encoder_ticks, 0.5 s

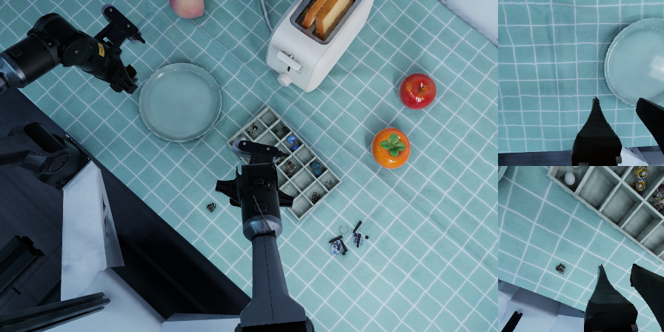R joints 46 97 -61 2 58 15, 202 -72 71, -2 0 -100, 49 -87 -1, 35. L joints 0 66 -41 -2 57 1, 214 289 122, 23 -1 -97, -4 -100 0, 49. Camera 113 -146 1030, 14 13 -98, 66 -75 -1
2572,3156,1354,2072,2703,2218,35,2051,2795,1576,2021,2695,2061,49

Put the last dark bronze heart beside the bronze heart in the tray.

2782,3210,1356,2060,2656,2541,36,2051,2795,1576,2021,2695,2061,50
